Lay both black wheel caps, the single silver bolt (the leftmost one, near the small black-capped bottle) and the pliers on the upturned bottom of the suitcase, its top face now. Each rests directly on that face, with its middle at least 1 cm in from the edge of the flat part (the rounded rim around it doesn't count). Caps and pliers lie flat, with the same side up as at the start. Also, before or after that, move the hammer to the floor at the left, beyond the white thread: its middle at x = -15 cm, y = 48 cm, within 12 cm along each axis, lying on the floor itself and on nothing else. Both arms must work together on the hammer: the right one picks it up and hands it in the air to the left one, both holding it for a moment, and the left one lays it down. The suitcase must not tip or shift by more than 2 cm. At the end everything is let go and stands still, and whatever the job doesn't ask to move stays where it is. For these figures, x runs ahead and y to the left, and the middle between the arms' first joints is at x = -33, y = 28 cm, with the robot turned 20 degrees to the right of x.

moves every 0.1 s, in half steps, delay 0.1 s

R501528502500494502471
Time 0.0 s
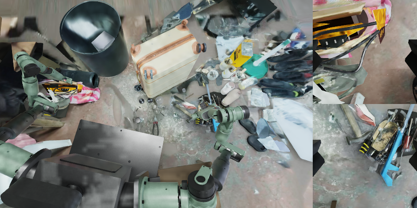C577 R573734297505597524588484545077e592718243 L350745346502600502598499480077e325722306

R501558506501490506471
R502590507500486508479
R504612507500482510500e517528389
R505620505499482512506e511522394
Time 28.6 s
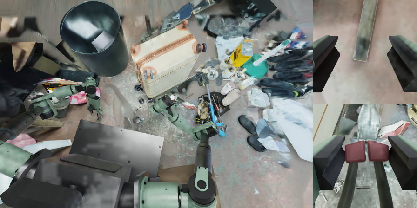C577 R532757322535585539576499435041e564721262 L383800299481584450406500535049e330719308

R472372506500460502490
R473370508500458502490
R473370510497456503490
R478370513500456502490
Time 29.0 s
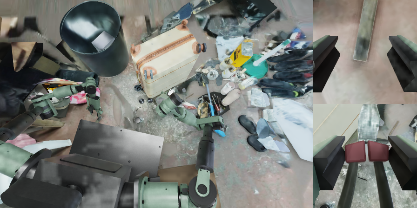C577 R526729323519586547593499463041e565708275 L383800299481584450406500535049e330719308

R482370516504456501490
R487370528508458502490
R493372537510460500490
R493398570510460500490
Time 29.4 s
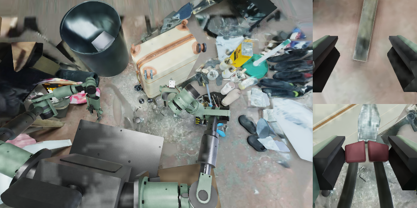C577 R522702327502585553600500496041e567691287 L383800299481584450406500535049e330719308

R490422600510460502490
R491460615508464502490
R490490625506468501490e508506494
R490508627503470503490e488516497
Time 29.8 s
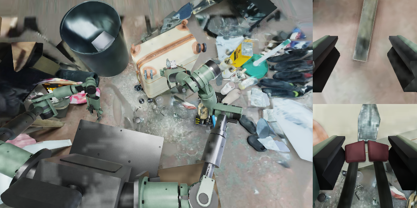C577 R520688350485581557596499526041e575682289 L383800299481584450406500535049e330719308

R486516624503470505490
R487526598503476503490
R490534574502482500490
R491536547498490500490e468514505
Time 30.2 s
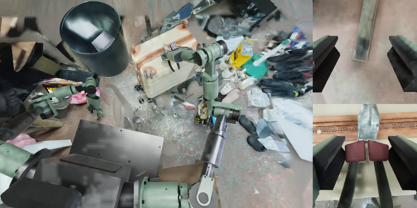C577 R518692374473579555589499546041e573683289 L383800299481584450406500535049e330719308

R492534525496500499490e460518505
R491530512
R494522507498500500490
R499510504
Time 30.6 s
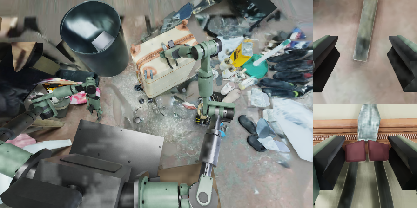C577 R517699379472581552588499547041e568686289 L383800299481584450406500535049e330719308

Re489502502
Re489502502
hold
hold
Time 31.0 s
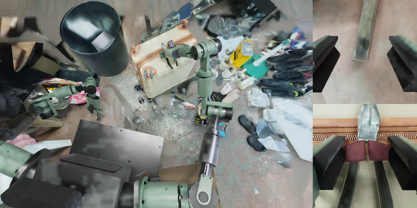C577 R517700379472581552588500547041e567687289 L383800299481584450406500535049e330719308

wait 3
R500500500500500500523
R500500500500500500523
R500500500500500500522
R500500500500500500510
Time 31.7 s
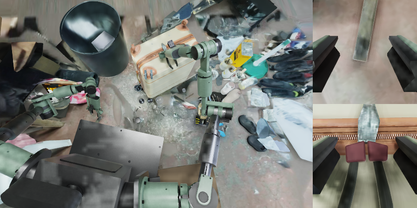C577 R517700379472581552588500547057e567687289 L383800299481584450406500535049e330719308

hold
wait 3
R505480489502500500500
R511460480505500503500
R522448450507502504500
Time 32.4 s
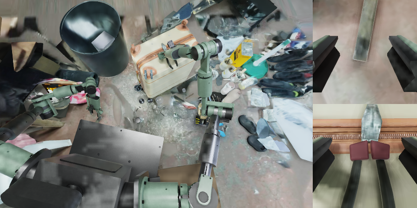C577 R516697378471580553588499548062e568687289 L383800299481584450406500535049e330719308

R531442423505504503500
R535468399500506500500e514518485
R538492384497510497500e509524481
R525518380493512496500
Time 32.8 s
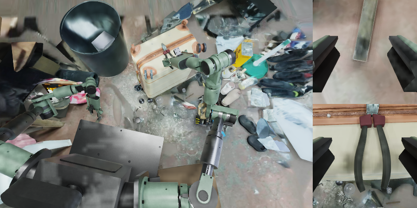C577 R523688359473578556590500544062e572689286 L383800299481584450406500535049e330719308

R510534381491512496500
R483562399491506496500
R462584419491500496500
R448598436491500496500
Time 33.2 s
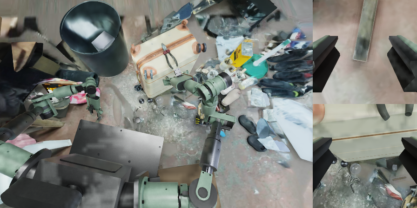C577 R523697336479582553593500538062e571697281 L383800299481584450406500535049e330719308

R438602450491500496500
R435602455491498496500
R434602457493500496500
R434604457492500498500
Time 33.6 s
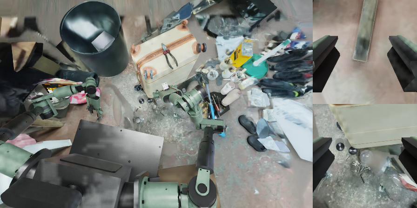C577 R510719326482586547592499538062e564711273 L383800299481584450406500535049e330719308

R434604457490500498500
R443592462491500496500
R449580465493498496500
R472544481
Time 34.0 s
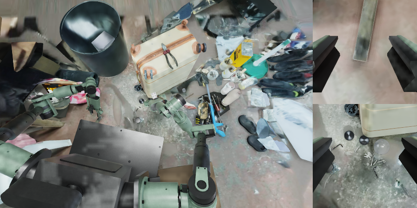C577 R497740317484589542592499538062e557722263 L383800299481584450406500535049e330719308

R493512494
hold
Re507496504
Re507496504
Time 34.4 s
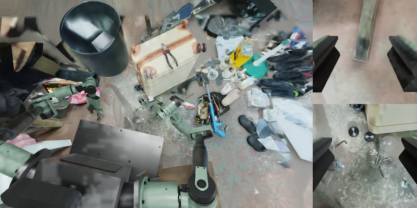C577 R493743315483590541592500539062e555724260 L383800299481584450406500535049e330719308

hold
hold
R493506504500502502500e500500500
R474528512497506503500e498502500
R452558521497510503500e492502500
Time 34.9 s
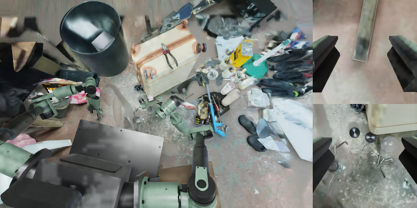C577 R492745316483590540593501538062e555724260 L383800299481584450406500535049e330719308

R435586530497512503500e490504500
R431612531497514503500e486506499
R435632530498516501500e486506499
R444648528502516499500e484504500
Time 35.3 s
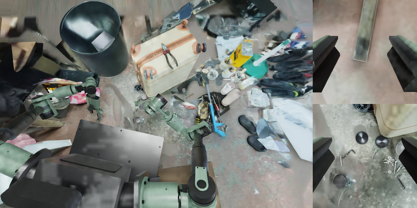C577 R480766323485590540596504527062e554725260 L383800299481584450406500535049e330719308

R459654525505516497500e485504501
R478648522507512498500e487502501
R493634519509508496500e491502502
R504610515509506496500e493500502
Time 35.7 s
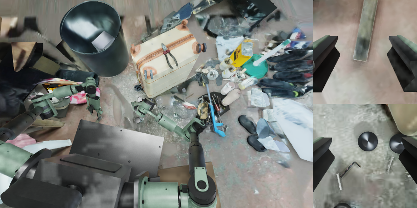C577 R472798328491589545599502516062e551726260 L383800299481584450406500535049e330719308

R507580514509502498500e495500503
R506546508e498500501
R503516503e500500502
hold
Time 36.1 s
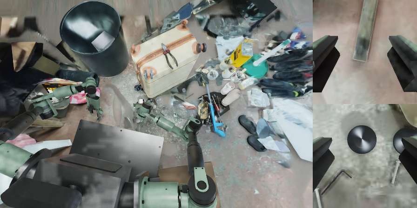C577 R474813330493587549599499515062e550726260 L383800299481584450406500535049e330719308

hold
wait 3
R496520509
R489538518
R489544520e461520472
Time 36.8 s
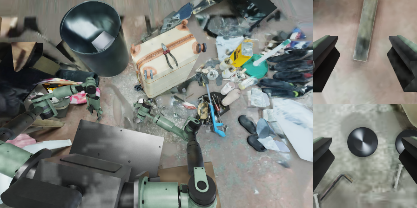C577 R473816332493587549599500514062e548727260 L383800299481584450406500535049e330719308

R491544520e457524465
R493538513
R493528511
R498518510
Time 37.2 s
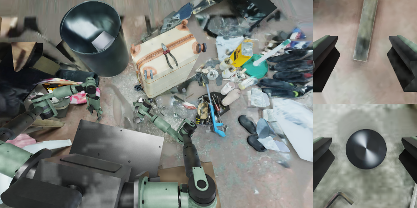C577 R471825336493587549599500514062e541729256 L383800299481584450406500535049e330719308

R498514508e482510481
R499508504e486510482
hold
hold
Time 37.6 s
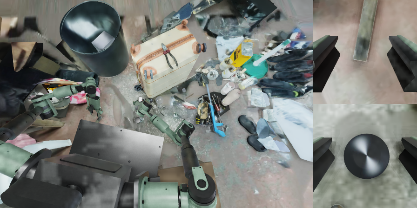C577 R471827338493587550599499514062e538730254 L383800299481584450406500535049e330719308

hold
R500500500500500500460
R500500500500500500460
R500500500500500500460
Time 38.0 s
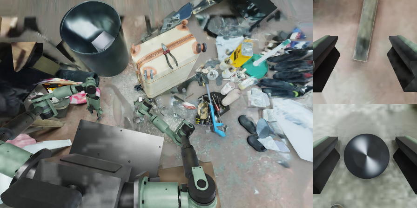C577 R471827337493587550599500514048e538730254 L383800299481584450406500535049e330719308

R502500500500500500460
R502500500500500500460
R500500500500500500460
hold
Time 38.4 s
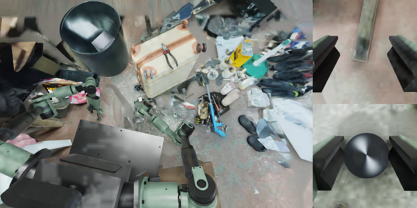C577 R470826337493587549599500514043e539730254 L383800299481584450406500535049e330719308

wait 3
R502482484498494500490
R504464468498488500490
R506432456500486500490
R512406451500486500490
R518390459502486500490
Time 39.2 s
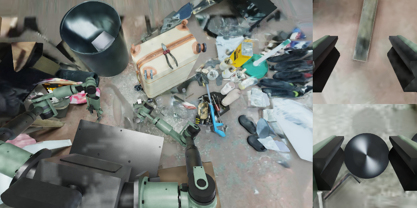C577 R469815329488587548597500524043e547731253 L383800299481584450406500535049e330719308

R527382465502486500490e564490499
R547384483500494498490e556484507
R561388496500504500490
R568390508502506500490
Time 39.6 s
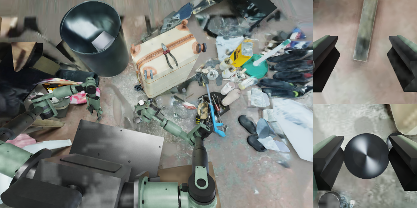C577 R477790323485587547595500530043e560728254 L383800299481584450406500535049e330719308

R574394516500506500490
R577394521500506500490
R575394520500506500490
R575394520500506498490
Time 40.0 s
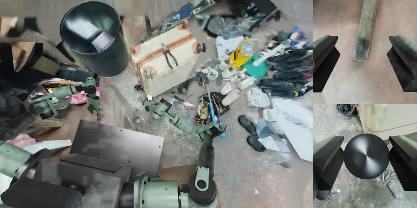C577 R493767326487587548597501526043e571721260 L383800299481584450406500535049e330719308

R575394520502506499490
R575394520502506500490
R575392520500506500490
R570390519500506500490
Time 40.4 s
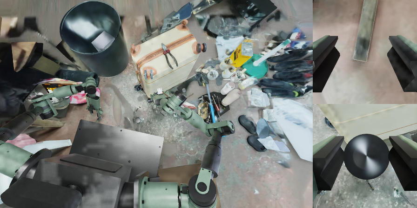C577 R509744330489587549598500521043e580710267 L383800299481584450406500535049e330719308

R565388520500506500490
R558384524500506500490
R551380527502506500490
R537376527506504501490e485444546
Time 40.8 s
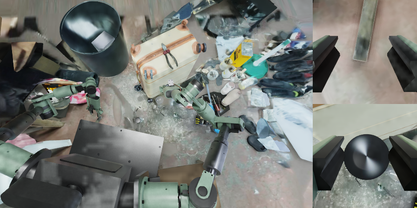C577 R522720334492587549599500517043e584697276 L383800299481584450406500535049e330719308

R524374530510500500490e472446547
R513384550510500502490
R510396570508500502490
R517434599506500501490
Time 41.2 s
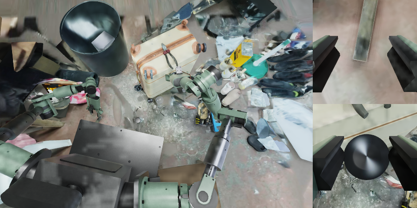C577 R528695344492584554599499515043e581684285 L383800299481584450406500535049e330719308

R523472619506500501490e456500518
R524502621
R526516622504502501490
R520528597
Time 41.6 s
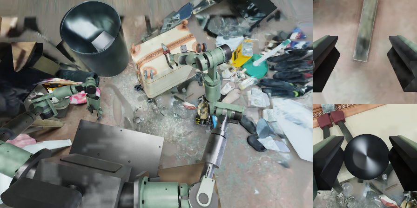C577 R534689369491581557599499516043e575681289 L383800299481584450406500535049e330719308

R513536573e470512505
R506536545496502501490e466514504
R498536524494502501490
R499528514
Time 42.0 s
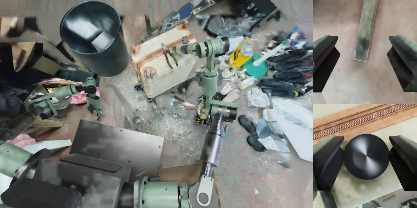C577 R537696383492582557599499514043e570683290 L383800299481584450406500535049e330719308

R500520508
R499510504e484508500
Re483504502
hold
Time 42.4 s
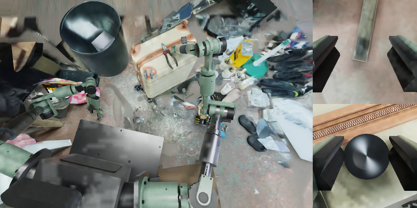C577 R536700385492582556599499515043e568685290 L383800299481584450406500535049e330719308

hold
hold
R500500500498500500519
R500500500498500500519
R500498500500500500518
